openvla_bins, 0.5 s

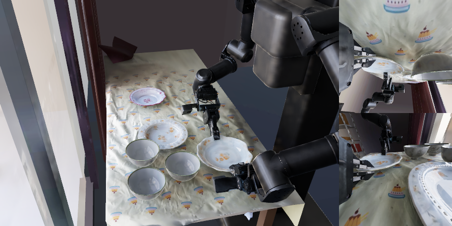R 200 105 1287, 16 90 -40, -10 41 90, 7. L 242 215 1123, -17 -2 99, -11 -99 -4, 8. Camera 826, 0 -83 -55

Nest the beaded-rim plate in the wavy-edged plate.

128 130 129 128 126 129 47 128 130 128 128 129 128 44
